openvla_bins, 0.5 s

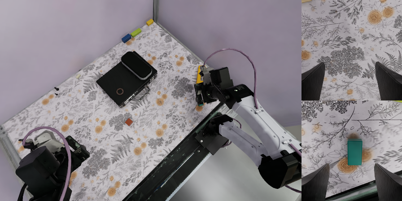R 272 -15 734, -13 -11 99, 96 -27 9, 61. L -290 200 533, -38 -24 90, 78 -60 17, 70. Camera 765, 0 -31 -95

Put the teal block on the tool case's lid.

129 128 128 128 128 128 163 112 166 115 121 127 111 191
